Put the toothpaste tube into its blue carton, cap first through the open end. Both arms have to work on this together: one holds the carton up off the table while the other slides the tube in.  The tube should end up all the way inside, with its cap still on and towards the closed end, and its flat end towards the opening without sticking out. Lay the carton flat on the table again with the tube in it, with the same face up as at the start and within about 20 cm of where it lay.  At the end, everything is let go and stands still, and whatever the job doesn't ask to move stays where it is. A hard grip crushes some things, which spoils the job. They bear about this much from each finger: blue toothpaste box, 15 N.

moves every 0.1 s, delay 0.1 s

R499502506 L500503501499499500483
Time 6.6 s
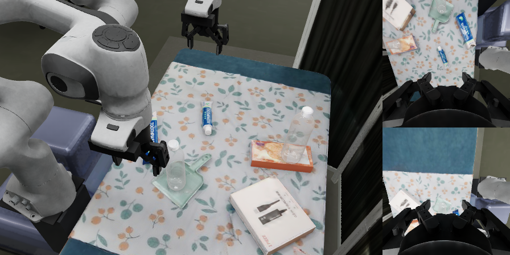C547 R470648360498600499404499529085e358563396 L509648476501600501406500535085e397564516

R498505512500499500500 L500506501498499500483
R495511525500497500500 L501512503495498501486
R491516538500496500500 L501519504493497501495
R490518540501496500500 L501521504492496502500
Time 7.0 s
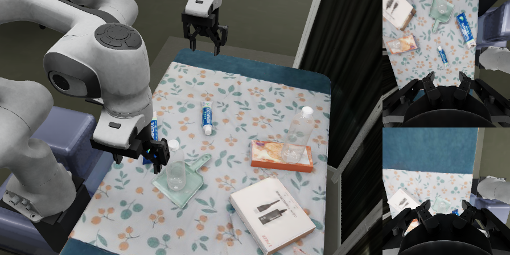C547 R470649363497600499404498526085e357563396 L509649477501600500406501533068e397563516

R488519543500496499500 L500525504490496502500
R488520543500496499500 L501528504489496502500
R488521545500496498500 L501531505488496502500
R490517534 L501525504490498502500
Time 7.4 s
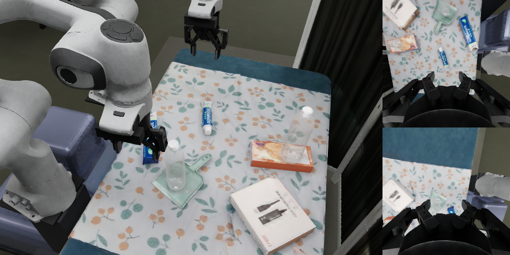C547 R467654377496600499402496519085e353565395 L510655479500600490404502528068e398563517

R491518534500498498500 L501525505490497502500
R491519536501498498500 L501526504489497502500
R490521542501497498500 L502529505488496502500
R492518534 L501524505490497502500
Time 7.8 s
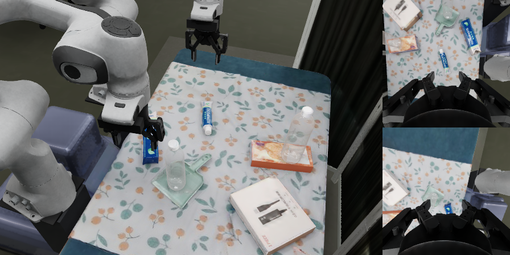C547 R464659388496600499401496515085e350567394 L511662480498598481403503524068e401562518

R492519534500498498500 L501525505490497502500
R493521535500498498500 L501526504490497502500
R493524540500497499500 L502529505489496502500
R494520532 L501525504491497501500
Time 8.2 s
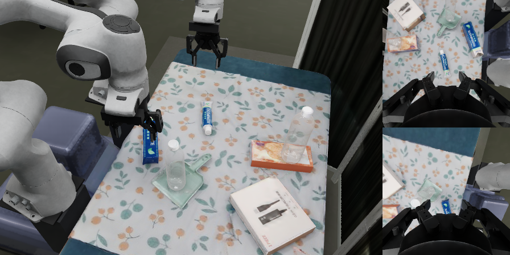C547 R462663397496600499401497511085e349567393 L511667482498596473402503520068e403562519

R495522533500498499500 L501526503490497501500
R496525535501498499500 L501526502490497501500
R497529540501497500500 L501529503488496502500
R497524531 L500524502491497502500
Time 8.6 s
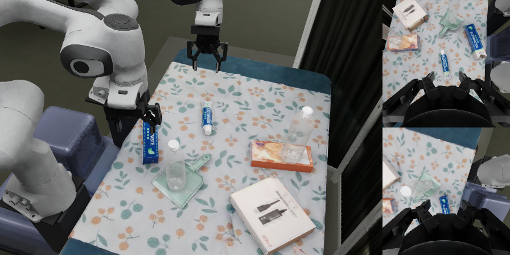C547 R461668408498600499400498506085e350567391 L511674484498593463401504515068e408560520

R498526532500498501500 L501526502491497502500
R499528534501497501500 L502526502491497501500
R499531539501497501500 L502529503489496501500
R498527532 L501525503492497501500
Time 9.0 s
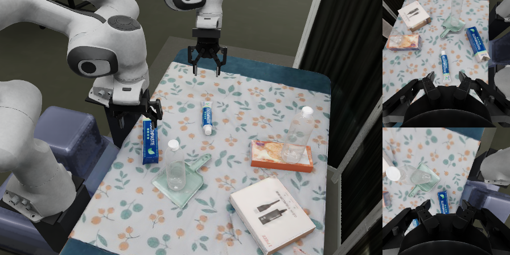C547 R460675418498600499400498502085e356564390 L512681485498589454401504511068e415559521

R499528533501498501500 L501526504492497502500
R501529535501497501500 L502527504491497502500
R503532540501497501500 L503530504490496501500
R502526533 L504525505493497501500
